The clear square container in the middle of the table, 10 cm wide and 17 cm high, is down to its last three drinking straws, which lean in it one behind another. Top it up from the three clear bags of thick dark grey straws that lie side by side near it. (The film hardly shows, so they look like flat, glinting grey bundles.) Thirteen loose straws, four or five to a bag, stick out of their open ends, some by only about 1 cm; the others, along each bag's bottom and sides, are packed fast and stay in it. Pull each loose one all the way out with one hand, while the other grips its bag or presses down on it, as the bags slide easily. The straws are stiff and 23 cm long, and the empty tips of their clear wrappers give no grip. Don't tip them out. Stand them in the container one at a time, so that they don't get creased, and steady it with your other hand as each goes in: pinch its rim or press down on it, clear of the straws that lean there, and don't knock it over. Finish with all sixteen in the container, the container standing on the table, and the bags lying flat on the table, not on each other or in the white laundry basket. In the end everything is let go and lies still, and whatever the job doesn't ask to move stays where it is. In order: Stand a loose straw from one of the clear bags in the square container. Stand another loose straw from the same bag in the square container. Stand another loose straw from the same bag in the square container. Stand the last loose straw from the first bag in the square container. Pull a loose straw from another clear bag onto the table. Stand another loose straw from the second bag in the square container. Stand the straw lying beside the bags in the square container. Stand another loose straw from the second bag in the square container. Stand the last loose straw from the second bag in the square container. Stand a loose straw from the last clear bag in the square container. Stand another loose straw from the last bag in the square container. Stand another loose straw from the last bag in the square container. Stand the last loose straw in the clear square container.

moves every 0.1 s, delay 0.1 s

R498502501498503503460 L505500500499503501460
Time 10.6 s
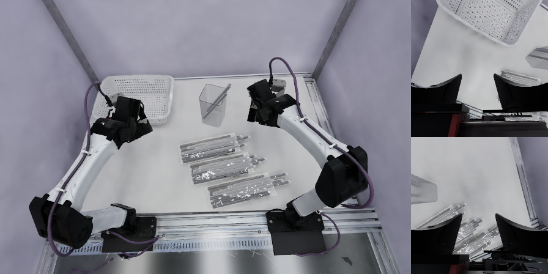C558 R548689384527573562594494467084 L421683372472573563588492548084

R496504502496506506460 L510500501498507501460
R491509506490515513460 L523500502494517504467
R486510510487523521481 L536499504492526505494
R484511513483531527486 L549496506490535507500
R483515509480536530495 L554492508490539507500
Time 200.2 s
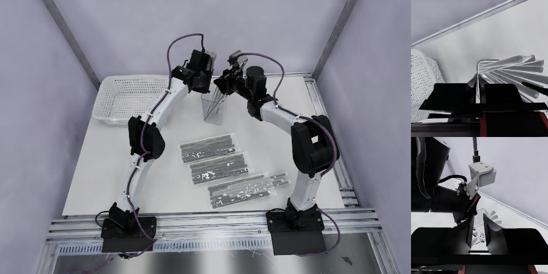C558 R500672424432508573573510567021 L489692433524571566595498468002

hold
hold
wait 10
R503491497500500500505 L499501499500500501538
R506483493500500500505 L499501499500500501538
R516461483499501500500 L499499499500500500531
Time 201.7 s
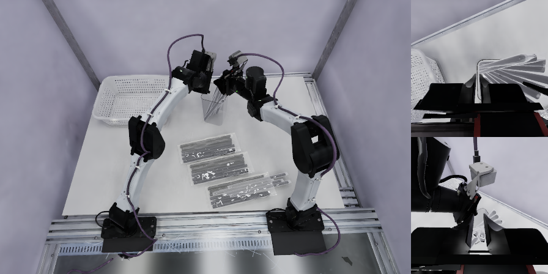C558 R500672423432509573573511567026 L489695433523573564595498468039

R525439473498502501500 L501489502
R532444465488511504500 L501487503503500498500
R538459464477520507500 L501487502503500498500
R540489468466528509500 L501479502505500498500
R539516471458533510500 L502471502507500497500
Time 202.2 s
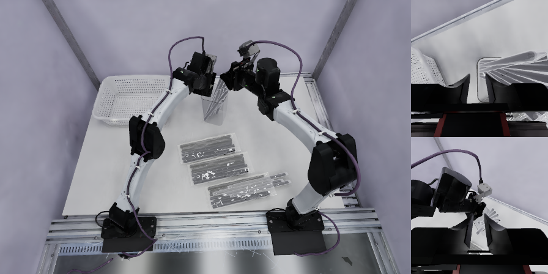C558 R509652411440512579580521557026 L489695433523573564595498468040

R541538467453535511500 L502448500512501495500
R543546461452536511500 L501425498517501494500
R549550450454537511500 L504423471514506496500
R554550443456538511500 L508429444509510499500
R558553437457539511500 L513451419502514504500
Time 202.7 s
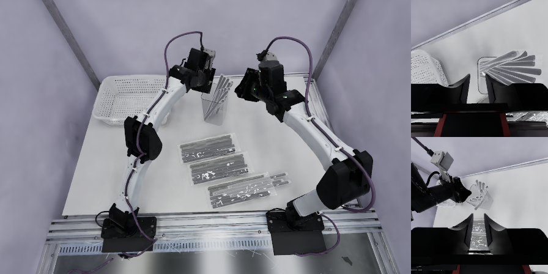C558 R523665397469549581588548505026 L488683427526569567593499464040

R561563433456539511500 L519468411499516506500
R564571432454539511500 L516487408494517510500
R562572430453538510500 L510499408491516512500
R557570428454537511500 L504502409490515514500
R552567426455536512500 L501501407490514514500
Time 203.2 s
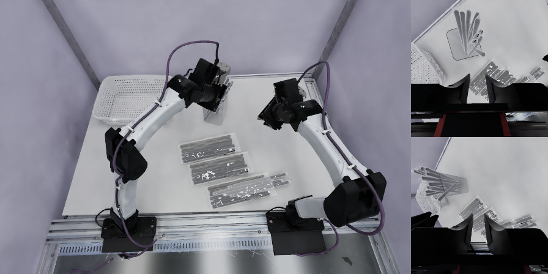C558 R546687376494582557570544444026 L498676393535576555582503443040

R547569427457534513500 L500499405490514514500
R543570428458532513500 L499499404490514514500
R536569435462529512500 L497508405489515514500
R530567441465526512500 L495517407488515515500
R519554456473519510500 L493535415487516517500
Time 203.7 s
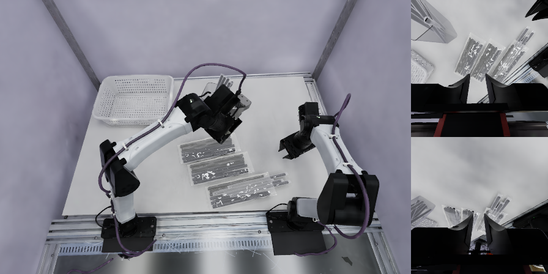C558 R565713353498599516534516407026 L505678357534587537565507424040

R511540468480513508500 L494547423487518517500
R503519484489507505500 L494563437487519516500
R500508491494504504500 L495571447487520514500
R498503492495502503500 L499572459489520511500
R498502490494502503500 L505571466490521508500
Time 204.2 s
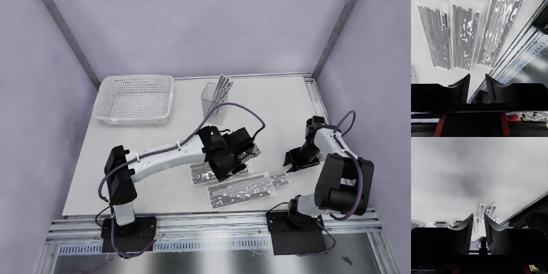C558 R568723348495600505524506403026 L502701332519597515543506410040

R497502488493502503500 L508559474492517506500
R497502488493502503500 L508545480494514504500
R497502488493502503500 L506524487496509501500
R498501489494502502500 L504512492497505500500
R498500492496501502500 L500507493498503500500
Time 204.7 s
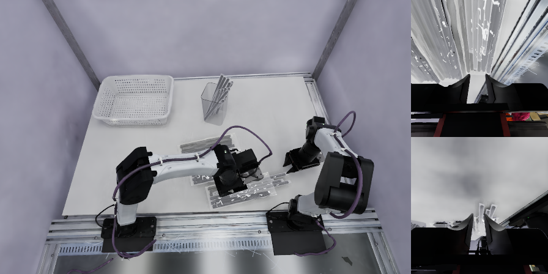C558 R568723347493600501523503403026 L505716327516598507529502404040

R499500496 L497507494498502501500
L496507493498502502500
L495507493498502502500
L496505494498501502500
L497504495
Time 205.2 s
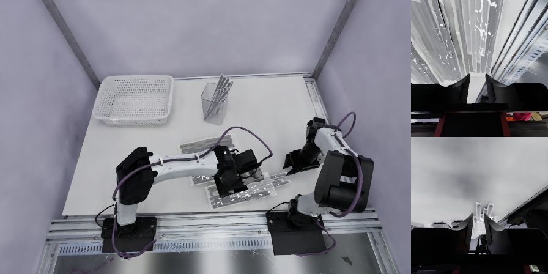C558 R568723345492600499523501403026 L505718326516599505528501404040

L499502497
L498501499
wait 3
R501504503501500499500 L500504501
R501508505503500499500 L501507501501500500500
R501513506 L501510501
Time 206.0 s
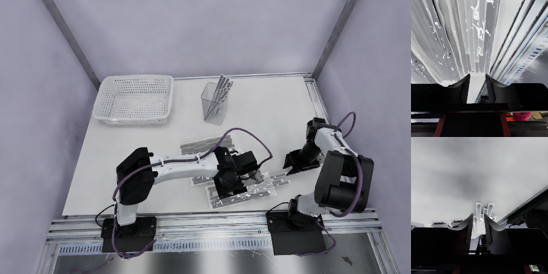C558 R568724346492600499523501403026 L505718325515599504528500404040

R500516505 L502512501
R500517505 L503512502
R500517505 L503512502
R499516503501500499500 L502511501
R499515501 L500510501501500499500
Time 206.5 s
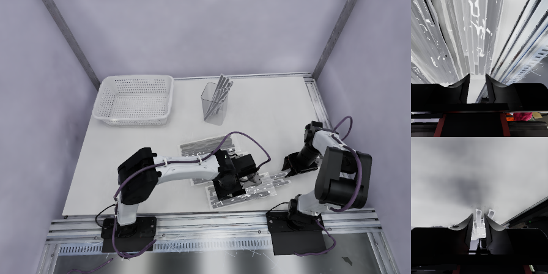C558 R567730345492600499522501402026 L504723324514599504528500404040

R499510501 L501507501
R499505502 L501505501
R499502503 L501505502
R500501503 L501504502
R499501502 L501504502
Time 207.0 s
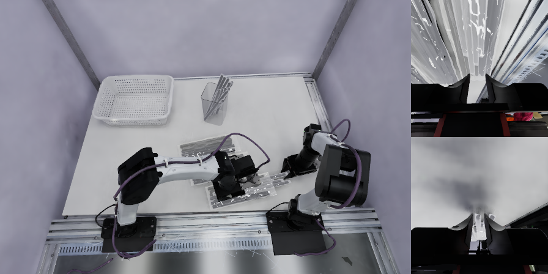C558 R567732345492600499522501402026 L504724324514599504528500404040

R499501502 L501504502
L501504502
L501504501
L501504502
L501504502
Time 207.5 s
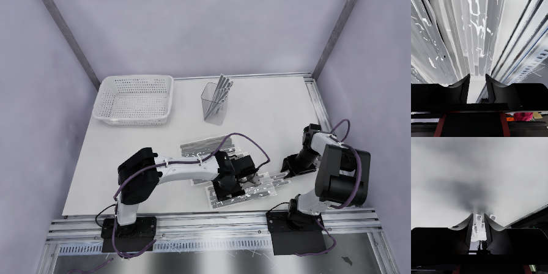C558 R567732346492600500522502402026 L504724324514599504528500404040

L501504502
L501504502
L501504502
R500499500499500501474 L501504502
R500499500499500500474 L501504501
R500500500499500500484 L501504501
R501500500499500500492 L501504502
